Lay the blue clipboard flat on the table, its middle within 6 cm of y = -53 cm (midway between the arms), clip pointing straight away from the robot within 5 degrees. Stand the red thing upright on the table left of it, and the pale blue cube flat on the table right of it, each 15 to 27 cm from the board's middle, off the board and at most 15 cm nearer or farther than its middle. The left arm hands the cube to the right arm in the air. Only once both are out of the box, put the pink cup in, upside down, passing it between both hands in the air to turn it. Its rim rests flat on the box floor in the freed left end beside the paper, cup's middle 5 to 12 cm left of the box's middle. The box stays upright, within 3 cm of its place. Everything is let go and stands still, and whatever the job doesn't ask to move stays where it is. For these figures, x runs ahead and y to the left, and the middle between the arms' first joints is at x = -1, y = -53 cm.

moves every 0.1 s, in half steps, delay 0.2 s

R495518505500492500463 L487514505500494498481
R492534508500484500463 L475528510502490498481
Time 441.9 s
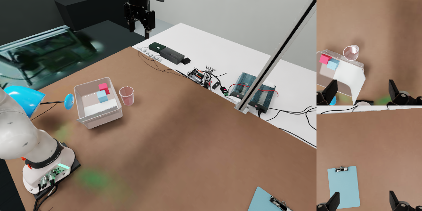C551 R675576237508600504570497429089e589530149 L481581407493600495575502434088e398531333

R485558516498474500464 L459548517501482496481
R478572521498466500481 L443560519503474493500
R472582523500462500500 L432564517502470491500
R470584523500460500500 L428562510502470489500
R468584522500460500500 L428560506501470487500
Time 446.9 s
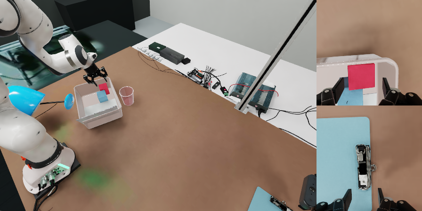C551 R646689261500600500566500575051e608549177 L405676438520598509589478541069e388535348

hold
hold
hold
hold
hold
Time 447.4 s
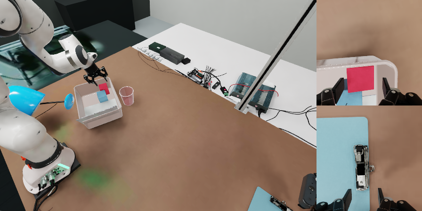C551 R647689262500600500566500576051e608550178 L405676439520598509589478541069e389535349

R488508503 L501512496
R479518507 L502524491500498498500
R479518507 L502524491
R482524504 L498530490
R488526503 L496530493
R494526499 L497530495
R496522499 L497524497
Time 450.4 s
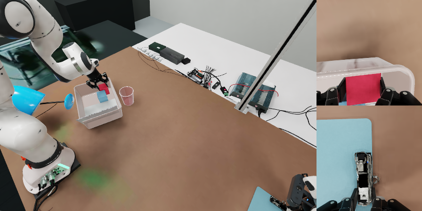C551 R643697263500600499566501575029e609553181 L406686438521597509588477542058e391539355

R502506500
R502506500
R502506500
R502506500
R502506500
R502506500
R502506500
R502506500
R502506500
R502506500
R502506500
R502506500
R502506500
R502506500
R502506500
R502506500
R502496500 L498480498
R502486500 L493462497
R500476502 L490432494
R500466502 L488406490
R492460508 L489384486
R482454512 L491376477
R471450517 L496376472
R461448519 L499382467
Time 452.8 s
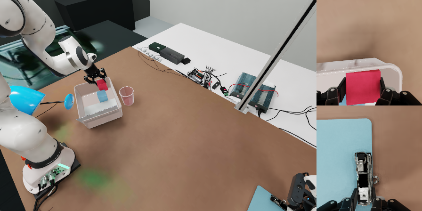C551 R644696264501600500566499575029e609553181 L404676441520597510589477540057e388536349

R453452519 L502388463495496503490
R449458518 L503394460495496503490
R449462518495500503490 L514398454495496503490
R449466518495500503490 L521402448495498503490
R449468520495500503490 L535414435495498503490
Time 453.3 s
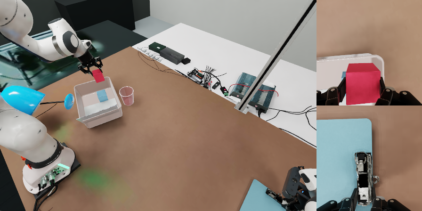C551 R639693270501600502566498575029e607553182 L403655441520597511589477540057e382530335

R451472521495500503490 L545426424495496503490
R451474521495500503490 L557442414495496503490
R452478523495500503490 L562454408495496505490
R452482525495500503490 L563466404495498505490
R455484527495500503490 L561474404495498505490
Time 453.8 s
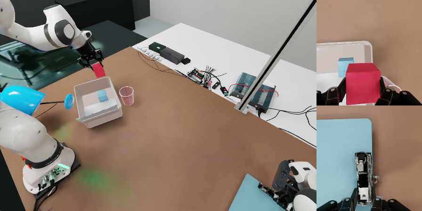C551 R632691276501600502566497575029e604553184 L412641434521597510589477540057e378527322

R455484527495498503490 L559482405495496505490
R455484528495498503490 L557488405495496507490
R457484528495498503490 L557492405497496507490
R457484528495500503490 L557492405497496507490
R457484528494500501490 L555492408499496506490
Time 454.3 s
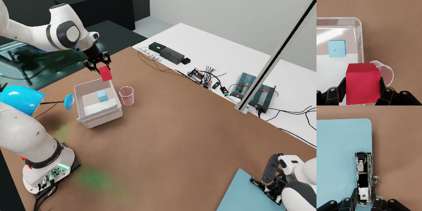C551 R624691282501600502566498575029e602555187 L426638421520598509589478540057e376527313

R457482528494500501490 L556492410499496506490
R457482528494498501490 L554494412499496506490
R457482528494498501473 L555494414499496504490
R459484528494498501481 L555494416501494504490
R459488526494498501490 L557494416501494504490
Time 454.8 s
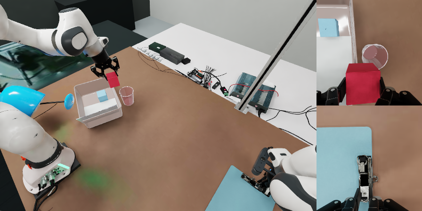C551 R617691288501600502567498575015e600557190 L440638408519598507590480540057e375527306

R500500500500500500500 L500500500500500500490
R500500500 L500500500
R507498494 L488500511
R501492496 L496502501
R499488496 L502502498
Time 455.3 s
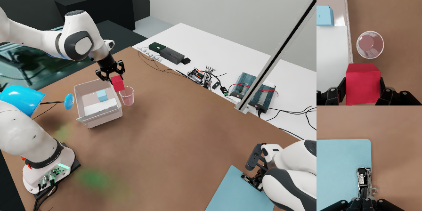C551 R614692292501600502567498574000e599559193 L446637401518598507590481539057e375527304

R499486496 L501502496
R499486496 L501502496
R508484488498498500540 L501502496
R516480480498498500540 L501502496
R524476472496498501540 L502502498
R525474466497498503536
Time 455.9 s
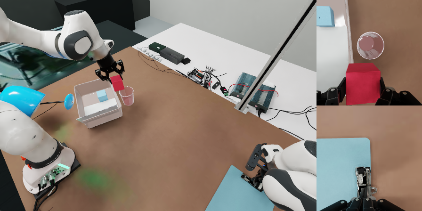C551 R615692292501600503567497574008e599560193 L446637401518598507590480539057e374527304

R521472465495496503524 L498504500
R514472462495494503511 L496502501
R506472462495494503500
R502474463495494503500
R500474461493494504500
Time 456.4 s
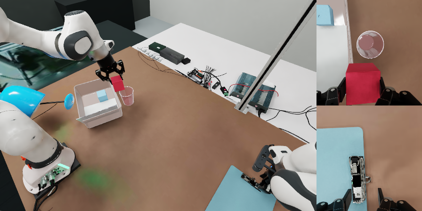C551 R621691290501600503569497573051e601559191 L446638401519598507590480539057e374527305

R499474459493492504500
R500474461493492504500
R496474464495492503500
R493476467495492503500
R489478470495494503500
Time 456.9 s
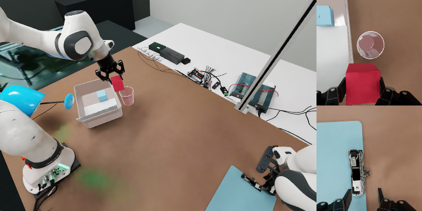C551 R623690288501600501569498573051e602559190 L446638401518598507590481539057e374527305

R487480470495494503500
R488480472495494503500
R488480472497494503500
R488480476497494503500
R492484481
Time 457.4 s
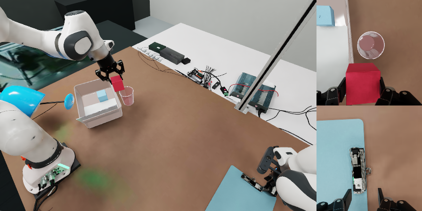C551 R623690287501600500568499573051e602558190 L446638401518598507590481540057e374527305

R495492489
R497498497
R497504503
R497506507
R499506506
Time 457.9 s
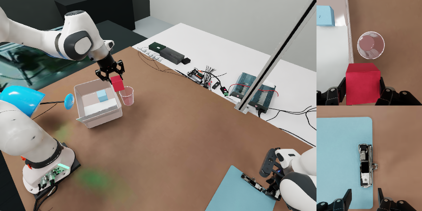C551 R622687284501600499566500575051e601555187 L446638401518598507590481540057e374527305

R500504508
R500504508
R502506508
R502504508
R502504508
R502504508
R496518517
R489530525502502502500
R489530525
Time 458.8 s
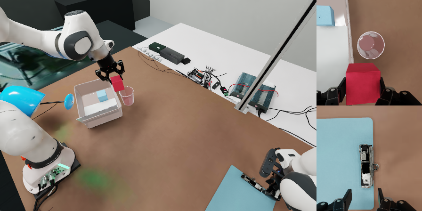C551 R622687284500600499566501575051e601555188 L446638401518598507590481540057e374527305

R491536523
R493536522
R494532520
R498526517
R499524515
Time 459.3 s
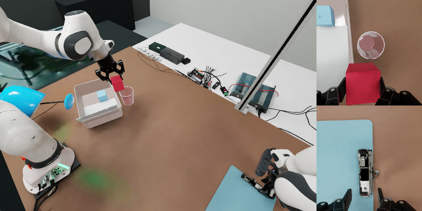C551 R620692286498600499566502575051e602559190 L446638401518598507590481540057e374527305

R503522512503504495500
R505522511503504495500
R504522509503504495500
R506520509501502494500
R508514508501502494500
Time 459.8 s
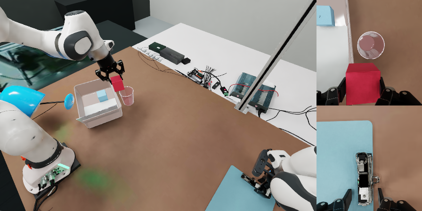C551 R619696287497600500566502575051e603561192 L446638401518598507590481540057e374527305

R510508508501502494500
R510508508501502494500
R508508506501502494500
R508508506501502494500
R508508506501502494500
R508508506501504494500
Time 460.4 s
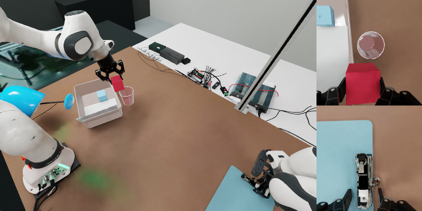C551 R619698287497600500566502575051e603562192 L446638401518598507590481540057e374527305

R508508506503504493500
R508508506503504495500
R508508506
R508508506503502495460
R508508506503502495460
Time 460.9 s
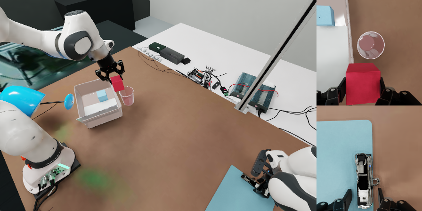C551 R619698287497600499567502575051e603562193 L446638401518598507590481540057e374527305

R508508506503502495460
R512510510505502495466
R512510508505502495471
R512510508505502495471
R512510508505502495471
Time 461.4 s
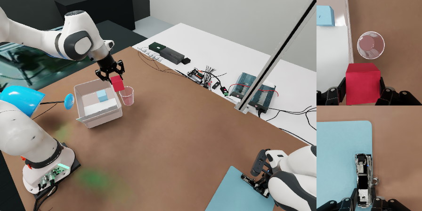C551 R618697286497600498566503575029e603562193 L446638401518598507590481540057e374527305

R512510508505502495490
R512510508505502495490
R512510508505502495490
R512510508505502495490
R512510508505502495490
R512510508505502495490
R512510508505502495490
R512510508505502495490
R512510508505502495490
R512510508505502495490
R512510508505502495490
R512510508505502495490
R512510508505502495490
R512510508505502495490
R512510508505502495490
R512510508505502495490
R512510508505502495490
R512498508505502495490 L513508487
R512486508505502495490 L525516476
R507474513505502495490 L542526460500500502490
R499464515503502495490 L556532449
R488456519 L565536440502498500490
R476450522 L568540440
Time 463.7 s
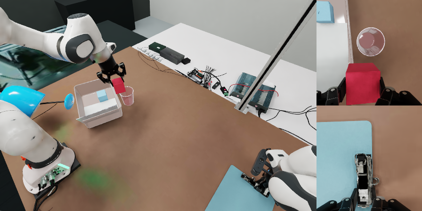C551 R619696288498600500566502575029e602562193 L449640398516598507590482540057e375527304

R464458524 L570542439500498500490
R456464524 L571544441
R450472525 L573546443
R451478529 L576548444
R452486531 L576552444
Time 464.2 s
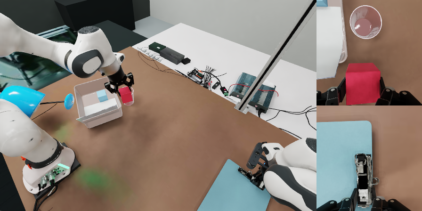C551 R614692294499600502566499575029e600562194 L459645386515598510590483540057e377528303

R454490535 L578552444496498499490
R455494537 L579552441
R457494538 L579552441
R456494541 L579550441
R456494541 L580550443
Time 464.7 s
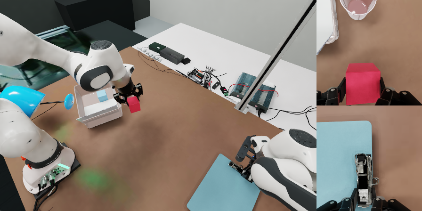C551 R605691300499600501566500575029e596564197 L471652374514598511590482540057e382527306

R456492541498502498490 L582550445496500501490
R456492541 L586550444
R458492542 L588550443
R458490542 L588550443494500499490
R458490542 L588550443494498499490
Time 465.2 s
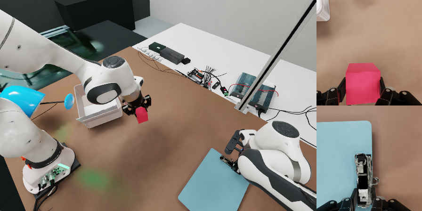C551 R596691308499600501566500575029e592569201 L481659363513598513590483540057e389528311

R458492542 L588552443494498499490
R458492542 L588552443494498499490
R459492544498502498490 L587554442492498500490
R461494544 L589554439492498500490
R461494546 L590554435492500500490
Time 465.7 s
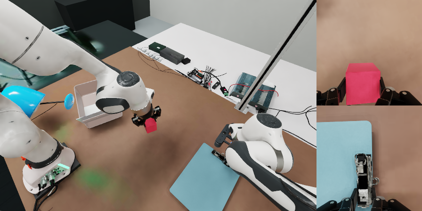C551 R587691315499600501566500576029e588575206 L493666352512598515590482540057e398529319

R466498540 L585558440492500502490
R473500535 L575560450493498504490
R483500524 L560556464493498504490
R490502519 L546556477495498505490
R493500514 L538552485497498505490
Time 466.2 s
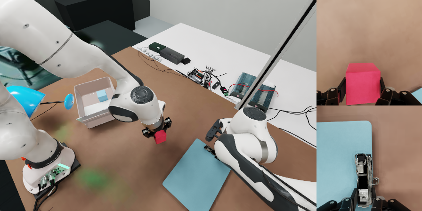C551 R579692322498600501565500576029e584583209 L505672341514598514590482541057e408533328

R496498511 L532550489
R496496509 L527544492
R497496507 L523542495
R499496506 L520540498
R499496504 L518540500
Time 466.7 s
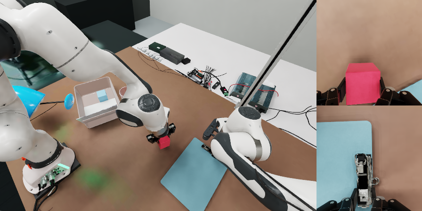C551 R577694324498600501565500576029e583587211 L509678337513598513589483541057e415537331

R501498504 L518542498
R501498504 L518542498
R500496502 L518538498
R500494502 L518532498
R500492502 L518528498
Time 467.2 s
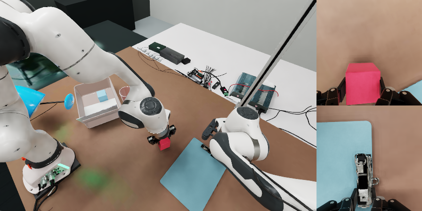C551 R577696325498600501565501576029e582589212 L509681337512598514590484541057e417539332

R500492502 L516524498
R500492502 L516522498
R500492502 L514522499
R500494502 L512518497
L506510499
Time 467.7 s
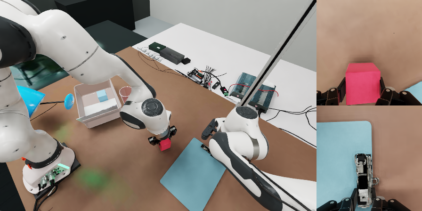C551 R577695325499600500566500576029e582590212 L510683337512598513589484542057e419540333

hold
L500496500
L498492502
L496492501
L496494501
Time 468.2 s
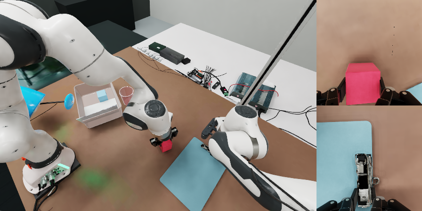C551 R577695326500600500566500575029e582590212 L512686337511599512589485542057e422542334

L496494501
L496494501
L496494501
L496494501
L494494501
L494496501
L494498499
L492500500
L492500500
L494500499
hold
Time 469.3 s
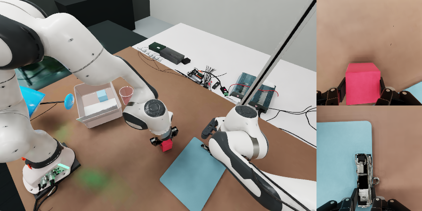C551 R577695325499600500567500575029e582590212 L512685337512599512589484542057e421542334

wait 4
R500504498500496500490 L500502500
R500510498 L500504500
R500514498 L500506500
R500518500 L500506500502500500490
R500516500 L502506500
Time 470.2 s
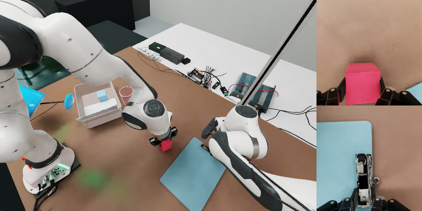C551 R577695325499600500566500575029e582590212 L511685337511599512590484542057e421541334

R500512502 L502506500
R500510502500498500520 L502506500500500500522
R500510502500498500520 L502504500500500500522
R500510502500498500520 L502504500500500500522
R500510502502498500512 L504504499500500498517
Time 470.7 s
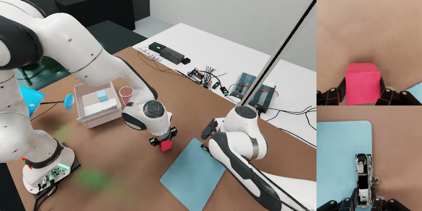C551 R577696325499600500566501575032e582591212 L511685337511599513590484542059e421541334

R501508504 L504504499
R501508504 L504504499
R501506506 L502504498
R501502506 L502504498
R501500506 L502504498
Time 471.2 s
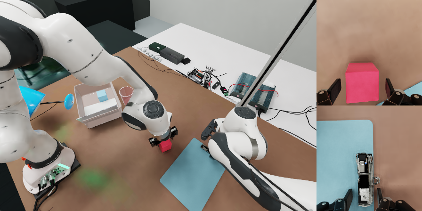C551 R577697325499600499565501576048e582591212 L511685337512598513589484542079e421541333

R501500504 L502504498
L500504500
L500504500
R502490498 L500484500
R502480498 L498464502
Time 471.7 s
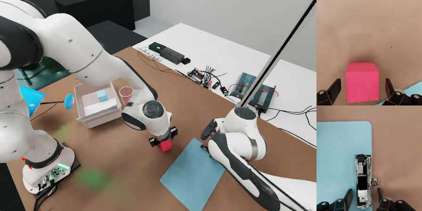C551 R577697326499600501565500576048e582591212 L511685337512598513589483542079e421541333

R500470498498500500540 L492438508
R499458496498500500540 L483412516
R495446495500500500539 L462398531501502504500
R492438490498500502526 L442396542502502508500
R486434485499500504513 L427404547504504507500
